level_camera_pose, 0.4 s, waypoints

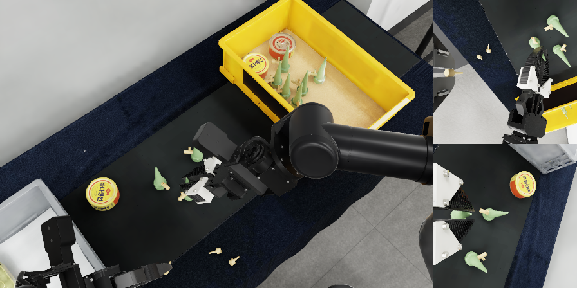R -67 1039 425, -53 82 24, 45 3 89, 13. L -100 887 196, 62 69 38, 71 -69 10, 12. Camera 1117, 0 89 45, 100 0 0
R483760356447582524545503589013 L475722299562569538571431510012

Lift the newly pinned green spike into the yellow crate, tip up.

R495732343432572488526540588000 L485724319554579530584450480000
